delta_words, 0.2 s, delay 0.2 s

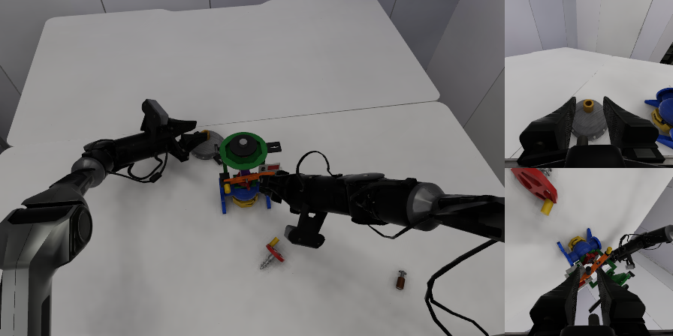R 37 559 373, -57 65 50, -79 -60 -12, 26. L -132 617 576, 79 25 56, 59 -4 -81, 43. Camera 688, 0 80 60, 100 0 0

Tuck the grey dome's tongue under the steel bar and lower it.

R right 0 open 1 L right 6 down 16 away 8 tipleft 1 close 7
